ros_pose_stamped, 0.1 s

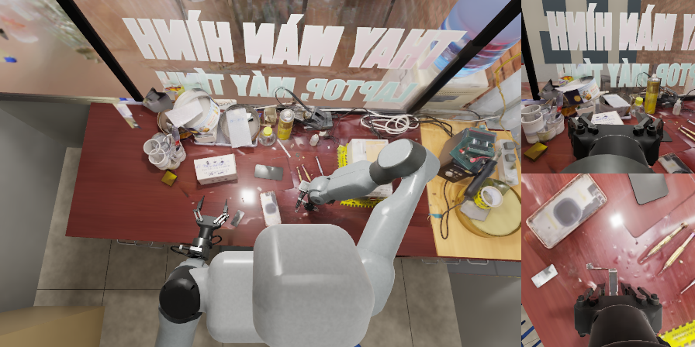R 318 -193 19, 0 1 -100, 90 -44 0, 34. L 300 205 243, 96 -15 -25, -15 -99 2, 89. Camera 64 28 1342, 29 0 -96, 0 -100 0
right_pose: {position: {x: 0.3184, y: -0.1927, z: 0.0185}, orientation: {x: -0.848, y: -0.529, z: -0.002, w: 0.003}}
right_gripper: {position: 0.0339}
left_pose: {position: {x: 0.2996, y: 0.2049, z: 0.2434}, orientation: {x: 0.787, y: -0.056, z: 0.612, w: 0.053}}
left_gripper: {position: 0.0894}

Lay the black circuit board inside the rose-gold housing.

right_pose: {position: {x: 0.3175, y: -0.1946, z: 0.0111}, orientation: {x: -0.844, y: -0.536, z: 0.000, w: -0.001}}
right_gripper: {position: 0.0289}
